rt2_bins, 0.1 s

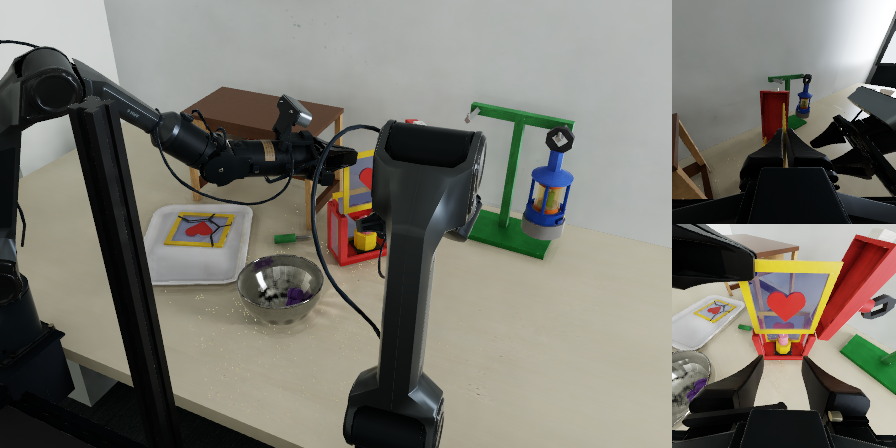R 407 -130 135, 58 62 -53, 73 -69 -1, 49. L 426 -43 217, 75 -64 -17, -65 -76 0, 4. Camera -442 -448 706, 75 37 -54, 44 -90 0

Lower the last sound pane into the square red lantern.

0 128 128 128 128 128 128 127 128 128 127 128 128 128 255
